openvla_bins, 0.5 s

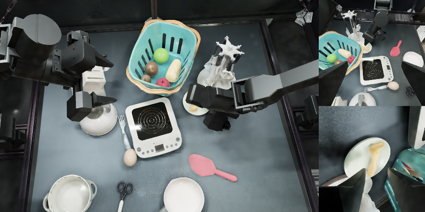R 138 -18 847, -41 -6 91, -87 -28 -41, 35. L -111 -54 578, 77 14 63, 15 91 -39, 86. Camera 823, -1 -39 -92

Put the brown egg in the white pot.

132 126 105 126 127 128 255 128 128 128 128 128 128 255
